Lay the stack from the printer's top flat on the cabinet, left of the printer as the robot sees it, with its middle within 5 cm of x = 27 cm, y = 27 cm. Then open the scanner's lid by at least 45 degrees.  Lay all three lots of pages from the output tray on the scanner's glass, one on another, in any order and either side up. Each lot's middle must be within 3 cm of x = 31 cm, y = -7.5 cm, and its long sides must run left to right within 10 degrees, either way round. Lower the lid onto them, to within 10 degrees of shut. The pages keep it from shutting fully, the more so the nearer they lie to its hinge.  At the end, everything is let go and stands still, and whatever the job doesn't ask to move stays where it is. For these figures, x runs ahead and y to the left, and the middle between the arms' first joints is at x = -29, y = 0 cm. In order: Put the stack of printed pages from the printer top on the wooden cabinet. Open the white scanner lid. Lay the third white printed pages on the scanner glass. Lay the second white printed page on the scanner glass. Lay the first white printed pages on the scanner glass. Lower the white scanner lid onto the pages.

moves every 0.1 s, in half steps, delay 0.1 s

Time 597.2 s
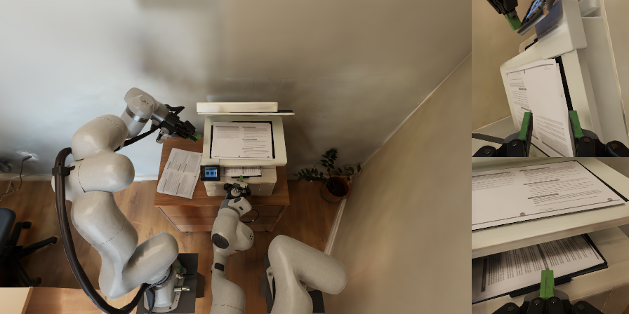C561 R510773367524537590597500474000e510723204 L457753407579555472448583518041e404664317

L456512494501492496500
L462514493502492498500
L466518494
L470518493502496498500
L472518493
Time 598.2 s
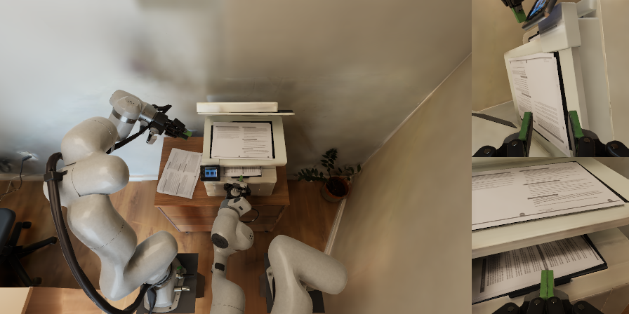C561 R510773367524537590597500474000e510723204 L449749407582552478449585513041e401662314

L490524492
L490526492
L490526492
L491524494
L495518497
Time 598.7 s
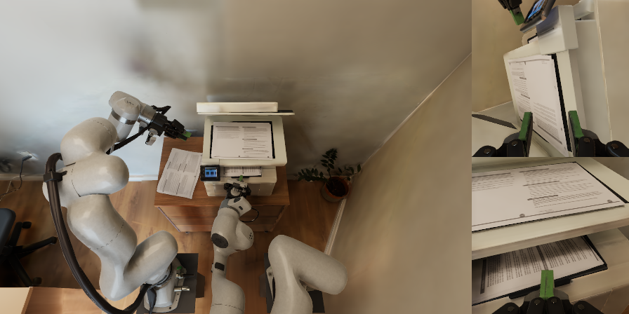C561 R510773367524537590597500474000e510723204 L447751406582552478450585513041e401662314

L500510502
L503506506
L503502506
L501502506
L499502506
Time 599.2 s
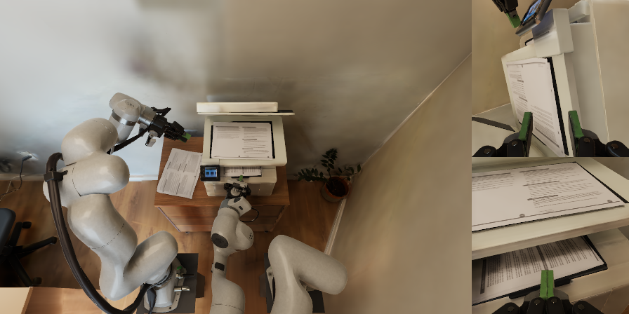C561 R510773367524537590597500474000e510723204 L448752406582553478449585514041e401662314

L499500504
hold
hold
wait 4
R500522520504498499500
R500544541506498499500
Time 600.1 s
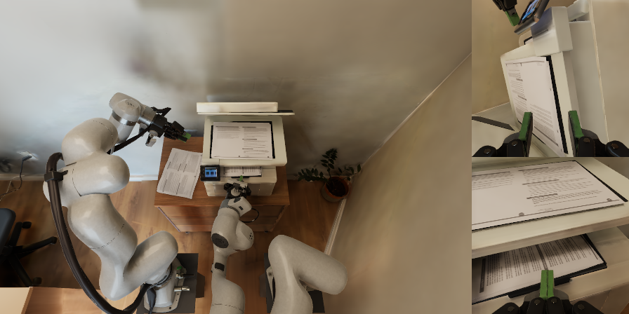C561 R510773367524537590597500474000e507722207 L447753406582553478449585514041e401662314

R499558549506500499500
R498558565e407512601
R496548574
R492540577
R494538576e415458642
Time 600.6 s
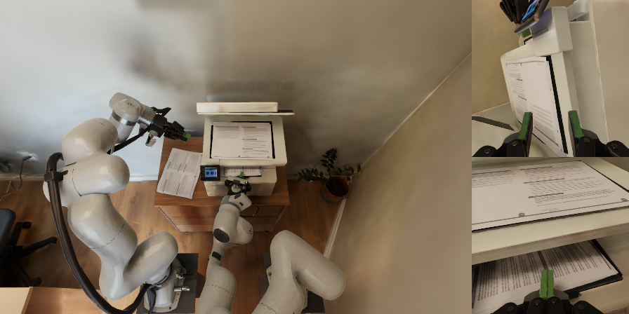C561 R511780378524532592597499475000e495721221 L447753406582553478449585514041e401662314

R493534562e440462615
R490528547
R488522533
R485520529
R485528517
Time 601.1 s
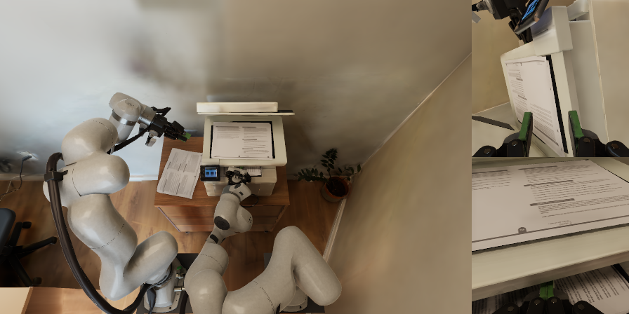C561 R512783388525534591597498474000e485716239 L447752406582553479449585514041e401662314

R489536508
R490544500
R491550496
R493540497
R498528498
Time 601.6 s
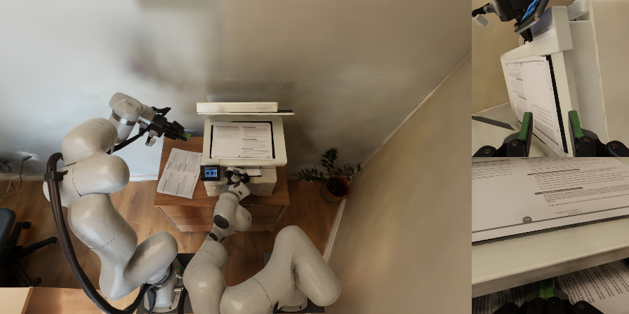C561 R510786388524535591597499475000e484716241 L447752406582553479449585514041e401662314

R499528484e509548470
R499526472e517548450
R500524457
R504522446
R507522440
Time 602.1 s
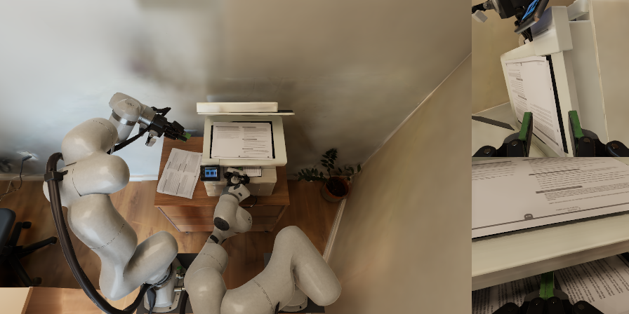C561 R510786386523534591597500476000e486718237 L447752406582553479449585514041e401662314

R509522439
R511522439
R513522441
R511522441e572574395
R512524443e580576395
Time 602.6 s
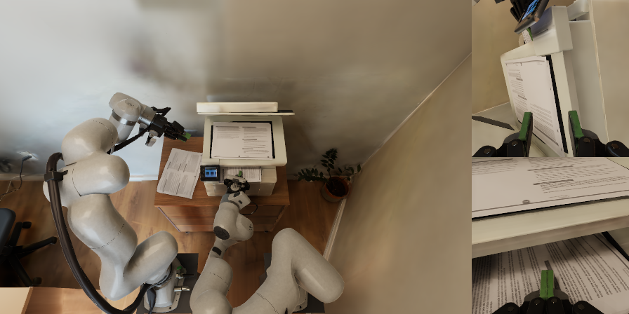C561 R510785377523534591597500476000e493722223 L447752406582553479449585514041e401662314

R508524448 L495510472499496494500
R507526452 L488520445498492488500
R508524458 L483530420497490484500
R509518464e562546441 L477534401499488484500
R510516468e560540450 L475532391501488484500
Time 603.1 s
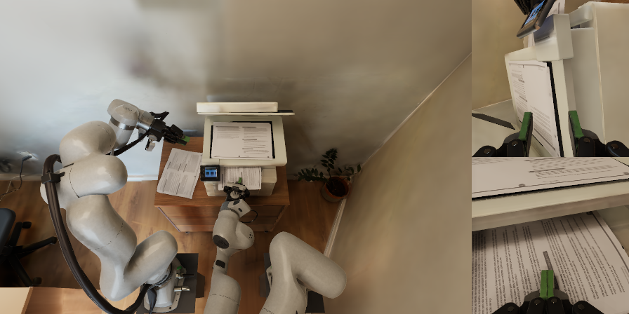C561 R509786368523535591597500476000e504727210 L446756400587546481455589508041e400661312

R511512470 L479528388503488485500
R510510478 L480526386503488485500
R510508486 L482526385503488485500
R511504492506502499500 L483524387503488485500
R510482498498502500500 L489526388503488485500
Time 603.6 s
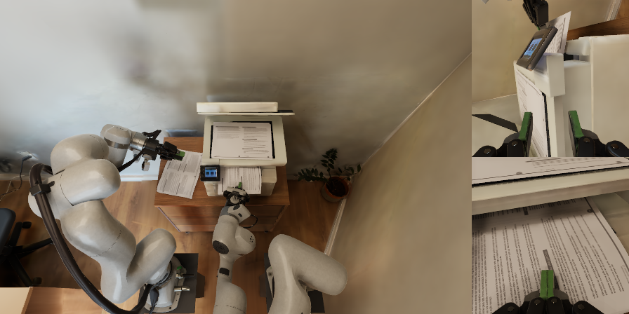C561 R509787364523536590597500476000e509727205 L441763383593535487465594503041e397658306

R509460502488504502500e476412523 L495528389505486485500
R507446503482502503500e468370537 L500528394505486485500
R507444493476504504500 L509532397505484483495
R511454482473506507500 L514534400505482483495
R510462476472504505500 L517534407507482482500
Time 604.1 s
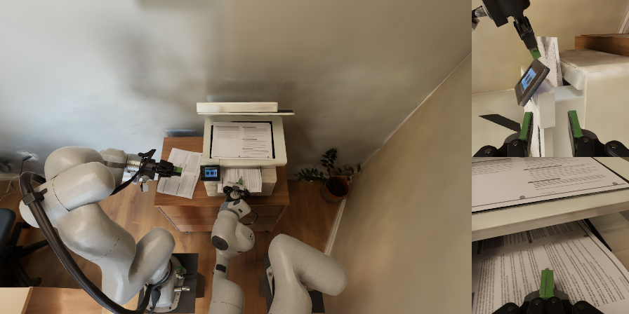C561 R509776365523541588597501474000e508716206 L441770367597524495476597498036e395657302

R507480474478504502500 L515526430508486488500
R505486471482502501500e539458478 L514524442506486491500
R503488473486500501500 L513526453507488493500
R502484477488500500500 L514526457507488493500
R501484482489500498500e536502473 L513526459507490493500e495506505
